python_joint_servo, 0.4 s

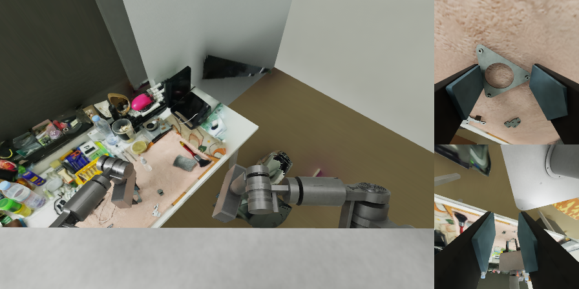R joints 136 -98 1 83 41 -74 18, 305 -10 185, 9 29 -95, -95 31 1, 25. L joints -102 -99 104 -63 5 76 -112, 385 350 20, 0 0 -100, 100 9 0, 55. Torso joints 12. Base. Camera 72 1 875, 56 0 -83, 0 -100 1
right.servo_j([2.382, -1.705, 0.026, 1.447, 0.721, -1.298, 0.314])
right.gripper.move(0.025)
left.servo_j([-1.773, -1.725, 1.818, -1.095, 0.095, 1.335, -1.960])
left.gripper.move(0.055)
torso.move(0.012)
base.move(0.000, 0.000, 0.000)

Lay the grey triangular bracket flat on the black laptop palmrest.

right.gripper.move(0.026)
left.servo_j([-1.753, -1.709, 1.854, -1.224, 0.071, 1.439, -1.972])
left.gripper.move(0.051)
